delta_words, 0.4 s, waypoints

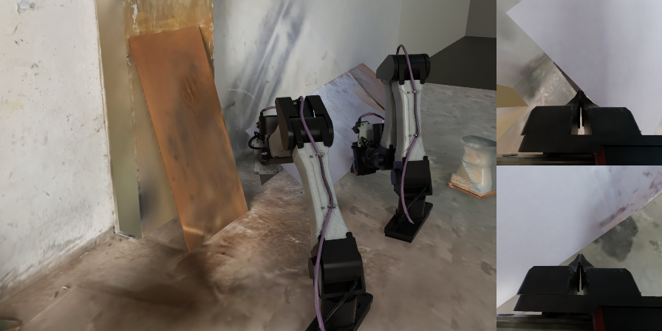R 323 627 1456, -33 33 88, 93 -2 36, 0. L 34 586 1360, -14 41 90, 99 5 13, 0. Camera 631, -1 39 92, 100 1 0

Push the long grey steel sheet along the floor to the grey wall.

R left 43 down 2 near 1 tipnear 2 ccw 7 tipleft 4 L left 26 up 28 away 19 tipaway 5 ccw 2 tipleft 2
